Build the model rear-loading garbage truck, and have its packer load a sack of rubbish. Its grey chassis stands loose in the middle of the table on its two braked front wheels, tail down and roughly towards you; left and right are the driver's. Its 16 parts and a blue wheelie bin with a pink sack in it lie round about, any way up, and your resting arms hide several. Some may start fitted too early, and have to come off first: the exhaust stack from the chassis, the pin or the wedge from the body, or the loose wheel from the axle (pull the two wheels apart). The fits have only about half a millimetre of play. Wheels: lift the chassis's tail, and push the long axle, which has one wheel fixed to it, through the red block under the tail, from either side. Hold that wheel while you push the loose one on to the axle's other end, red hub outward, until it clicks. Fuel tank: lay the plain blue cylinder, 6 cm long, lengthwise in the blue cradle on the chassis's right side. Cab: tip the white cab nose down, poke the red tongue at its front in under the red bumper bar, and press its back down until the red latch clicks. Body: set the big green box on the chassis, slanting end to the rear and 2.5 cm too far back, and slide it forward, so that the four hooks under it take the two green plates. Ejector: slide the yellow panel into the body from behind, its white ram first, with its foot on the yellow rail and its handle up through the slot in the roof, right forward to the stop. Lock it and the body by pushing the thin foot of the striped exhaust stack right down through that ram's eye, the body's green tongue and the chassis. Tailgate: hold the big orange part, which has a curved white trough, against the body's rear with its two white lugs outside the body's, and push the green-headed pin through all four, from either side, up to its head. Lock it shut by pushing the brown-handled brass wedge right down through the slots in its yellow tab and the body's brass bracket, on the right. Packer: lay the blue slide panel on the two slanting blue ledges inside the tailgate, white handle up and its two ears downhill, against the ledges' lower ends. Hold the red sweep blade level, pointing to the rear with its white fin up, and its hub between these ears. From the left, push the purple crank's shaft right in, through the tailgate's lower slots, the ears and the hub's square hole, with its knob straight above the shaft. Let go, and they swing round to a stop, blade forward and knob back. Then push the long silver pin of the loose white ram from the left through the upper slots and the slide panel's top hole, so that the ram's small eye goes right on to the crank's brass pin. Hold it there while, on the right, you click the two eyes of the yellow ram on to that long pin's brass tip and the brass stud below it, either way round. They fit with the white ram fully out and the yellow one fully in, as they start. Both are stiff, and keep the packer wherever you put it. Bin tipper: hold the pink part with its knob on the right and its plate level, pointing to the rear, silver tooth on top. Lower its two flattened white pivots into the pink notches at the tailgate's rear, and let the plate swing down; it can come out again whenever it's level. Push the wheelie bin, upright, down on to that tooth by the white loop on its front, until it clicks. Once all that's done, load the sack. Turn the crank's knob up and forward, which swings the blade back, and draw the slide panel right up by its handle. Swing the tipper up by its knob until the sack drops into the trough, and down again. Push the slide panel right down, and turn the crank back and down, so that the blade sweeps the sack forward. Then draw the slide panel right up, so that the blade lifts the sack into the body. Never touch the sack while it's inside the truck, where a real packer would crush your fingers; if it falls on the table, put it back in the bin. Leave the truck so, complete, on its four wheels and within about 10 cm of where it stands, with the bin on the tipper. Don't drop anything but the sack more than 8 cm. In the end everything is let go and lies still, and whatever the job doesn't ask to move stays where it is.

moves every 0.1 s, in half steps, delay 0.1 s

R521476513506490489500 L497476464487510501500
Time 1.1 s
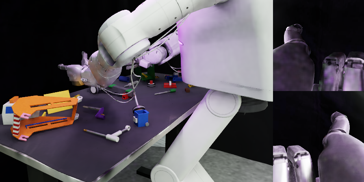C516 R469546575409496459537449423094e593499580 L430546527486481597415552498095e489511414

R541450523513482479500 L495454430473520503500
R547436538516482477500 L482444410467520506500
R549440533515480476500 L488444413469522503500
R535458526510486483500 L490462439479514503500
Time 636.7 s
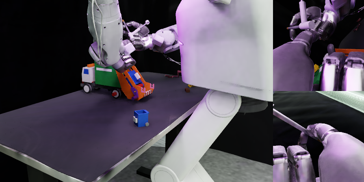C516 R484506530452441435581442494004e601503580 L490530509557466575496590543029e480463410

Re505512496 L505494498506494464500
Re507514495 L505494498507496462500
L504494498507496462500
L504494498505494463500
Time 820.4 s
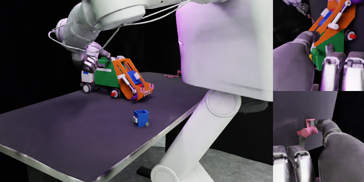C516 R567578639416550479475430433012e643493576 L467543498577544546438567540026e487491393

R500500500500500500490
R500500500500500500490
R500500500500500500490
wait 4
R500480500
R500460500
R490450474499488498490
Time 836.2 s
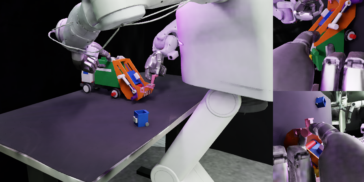C516 R519562530511537408545415472012e595481586 L467543498577544546438567540026e487491393

R500492500
R500492500
R500492500
R500492500
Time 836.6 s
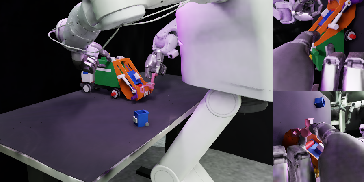C516 R519560530511537408545415472012e595480586 L467543498577544546438567540026e487491393

R500492500
R500494500
hold
hold
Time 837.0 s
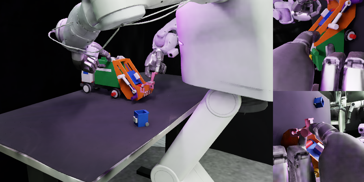C516 R519559530511537408545415472012e596479586 L467543498577544546438567540026e487491393

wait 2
R500496500502502495490
R499494498507502490490
R497494499509502490490
R497496497508502488490
R499498498504500494490
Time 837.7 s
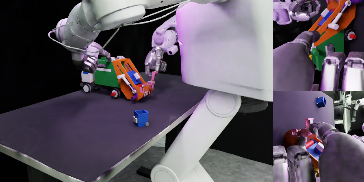C516 R518558530513540409537414467012e595477586 L467543498577544546438567540026e487491393

hold
Re495492498
Re493492499
hold
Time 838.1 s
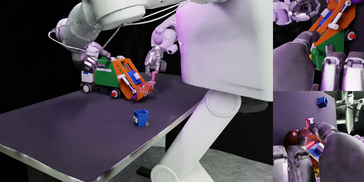C516 R518558529513541410537414466012e594476586 L467543498577544546438567540026e487491393

hold
hold
hold
R498502501
hold
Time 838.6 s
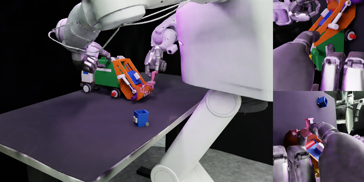C516 R518558530513541410538414466012e593476586 L467543498577544546438567540026e487491393

hold
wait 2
R500504500
R500506500
R500506500
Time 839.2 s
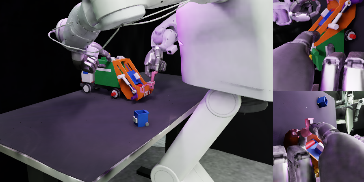C516 R518559529513541410537414467012e593476586 L467543498577544546438567540026e487491393

R499506498
R499508498e486490498
R499508498e486490498
R497504499496500502490
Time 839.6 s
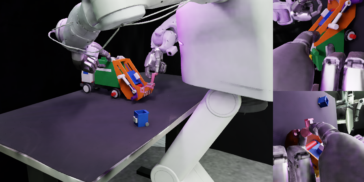C516 R518560529513541410537414467012e592476585 L467543498577544546438567540026e487491393

R500506500
R503508501496500502490
R501506502
R501506502497500503490
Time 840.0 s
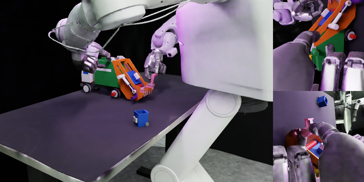C516 R518561529512538408538413469012e591477585 L467543498577544546438567540026e487491393

R503506501
R503506501498500501490
R501506502
R501508502498498501490
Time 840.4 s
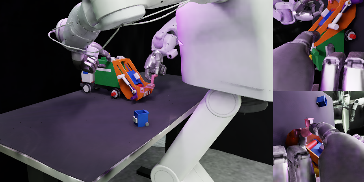C516 R518562529511537408540413470012e591478585 L467543498577544546438567540026e487491393

R500506500
R502506499
R503506501498500501490
R501506502
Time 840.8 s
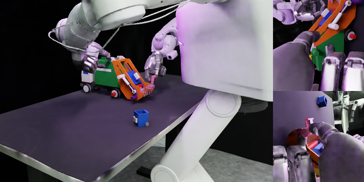C516 R518563530512536407541413471012e591478585 L467543498577544546438567540026e487491393

R500506500
R502508499
R502506499
R501504502
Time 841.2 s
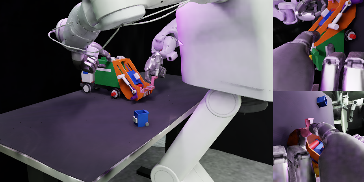C516 R518564529511535407541413472012e591479585 L467543498577544546438567540026e487491393

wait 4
R502502499504500500490
R502504499508498503490
R501504502
R500500500500500500490
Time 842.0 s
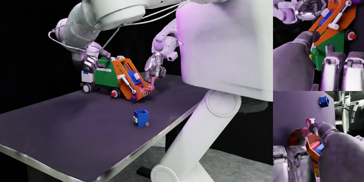C516 R518565529512538408542414470012e591479585 L467543498577544546438567540026e487491393

hold
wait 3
R500502500
R500504500
hold
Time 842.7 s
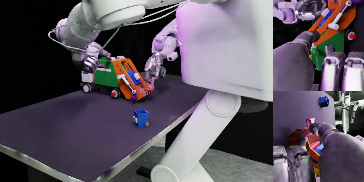C516 R518565529512538408542414470012e591479585 L467543498577544546438567540026e487491393

R500500500
hold
R500498500
R500496500
hold
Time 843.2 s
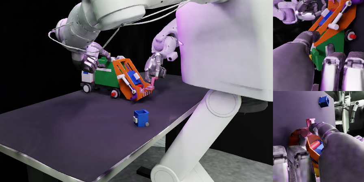C516 R518565529512538408542414470012e591479585 L467543498577544546438567540026e487491393

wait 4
R500502500
R500504500
hold
hold
hold
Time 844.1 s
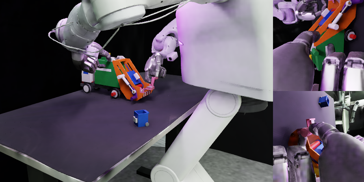C516 R518565529512538408542414470012e591479585 L467543498577544546438567540026e487491393

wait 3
R500498500
hold
R504500498
R505502498
R505502498
R507502495
R507502495
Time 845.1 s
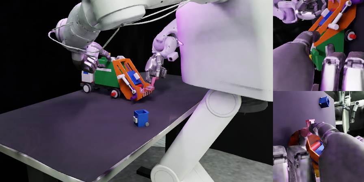C516 R519565529512538408542414470012e591479585 L467543498577544546438567540026e487491393

R505502498
R505502498
R505502498
R505504498
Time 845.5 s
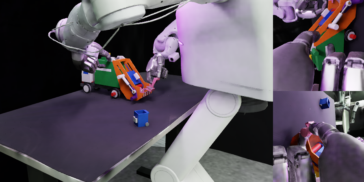C516 R521566528512538408542414470012e592479585 L467543498577544546438567540026e487491393

R505504498
R505504498
R505504498
R505504498
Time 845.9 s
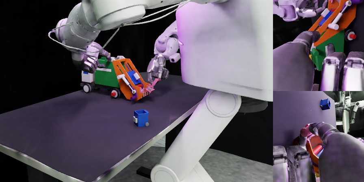C516 R522566527512538408542414470012e592479585 L467543498577544546438567540026e487491393

R503504497
R503504497
R504504498
hold
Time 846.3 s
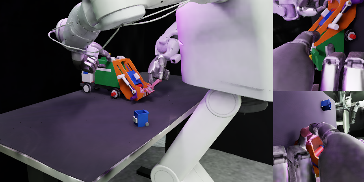C516 R523567527512538408542414470012e592480585 L467543498577544546438567540026e487491393

hold
hold
hold
R500500500500500500522
R500500500500500500522
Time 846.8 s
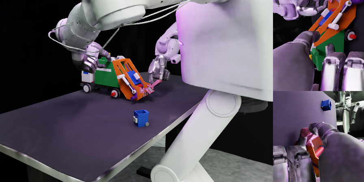C516 R523567527512538408542414470013e592480585 L467543498577544546438567540026e487491393

R500500500500500500515
hold
hold
hold
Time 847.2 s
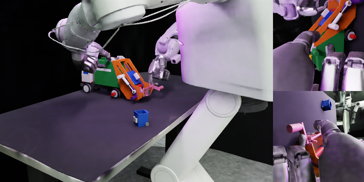C516 R523568527512538408542414470028e593480585 L467543498577544546438567540026e487491393

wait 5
R499498507 L505504491501504506532
R499494513 L512508482499510513532
R498492516 L514512478500510515517
R498492516 L514510478500510515500
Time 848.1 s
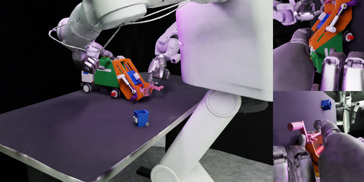C516 R523567529512538408541414470028e593479585 L469545496576550541435562544056e488490391

R495490519 L513510479499508513500
R493488523501500502500 L512508482500508511500
R491488524 L512510482500508511500
R491488524500500504500 L511510484501506513500
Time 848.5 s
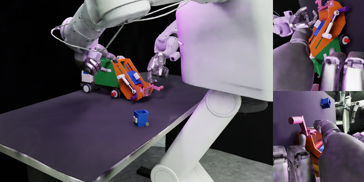C516 R521565534512538408542414470028e594478586 L472547491573557536432556548056e490489387

R491488524 L511508484501506513500
R496492515 L508504488501504506500
R490490511502498504500 L505504491500504504500
R484486514503496507500 L506506489499506507500
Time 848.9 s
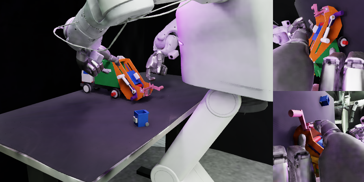C516 R520563537511539409544416469028e595477586 L473548489571562534431551551056e491488385

R481486517503498507500 L510508487500506509500
R483486516501498508500 L510508487501506508500
R483486516501498508500 L508506488501506508500
R481486517503498507500 L508506488500506509500
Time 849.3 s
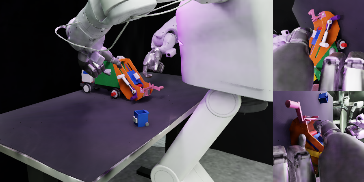C516 R516560541510541410550419469028e594476586 L475549486568566531430547554056e493488383

R482486514503496507500 L508506488500504509500
R482486514501496508500 L508506488500504509500
R482486514501498508500 L508506488500506509500
R482486514503498507500 L510506487501506508500
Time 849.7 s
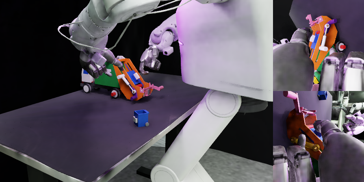C516 R512557545510544411555423468028e593476586 L477550484565571528429542557056e494487381

R481484517503498507500 L510508487501506508500
R481484517501498508500 L507508486500506509500
R483486516501498508500 L508506488500504509500
R482488514503498507500 L508506488501504508500
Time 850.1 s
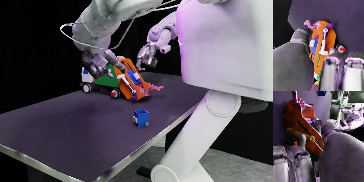C516 R508554548508546411559426467028e592475586 L479552481561575526429537560056e496486379

R482486514503498507500 L508506488501506508500
R482484514501496508500 L510506487500506509500
R480486515501496508500 L510506487500506509500
R480486515503498507500 L508506488499506507500
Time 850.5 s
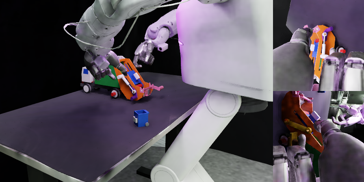C516 R505551552507548413564431467028e591474585 L481553478557579523430532563056e497484377

R483486516503498507500 L508506488499506507500
R483486516501498508500 L510506487501506508500
R482486514501498508500 L508506488501504508500
R482486514503496507500 L508508488500504509500
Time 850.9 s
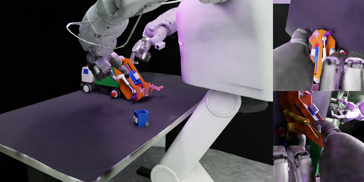C516 R501548555505550414569435467028e590474585 L482554476553582521430528566056e499483375

R482486514503496507500 L508508488500506509500
R482486514503498507500 L510506487501506508500
R483486516503498507500 L510506487501506508500
R481486517501498508500 L509506485500506509500
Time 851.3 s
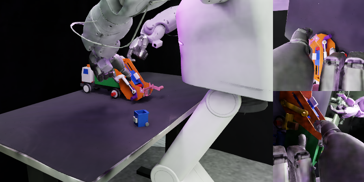C516 R497546559504552415573440467028e588474584 L484556473549585519432523569056e500482373

R480486515501498508500 L508506488500506509500
R484486514503498507500 L508506488500504509500
R492492506 L511508484500506511500
L513510479501510513500
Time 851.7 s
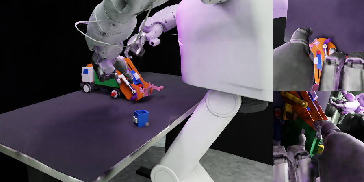C516 R494543562503554416576444466028e587474584 L486557470543589517433518572056e503481371

L514512478499510513500
L514512478500508515500
L514510478500510515500
L516510477499510513500
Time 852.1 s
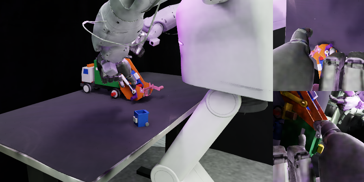C516 R494543562503554416576444467028e586473584 L489560466534593514438511577056e506478368

L514512478502510514500
L514512478500510515500
L516510477499508513500
L514510478500508515500
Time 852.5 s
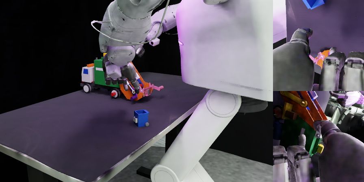C516 R494543562503554416576444467028e586473584 L492562461524596513443504582056e509476366

L514512478500510515500
L514510478501510513500
L510506487501504506500
L508506488499504507500
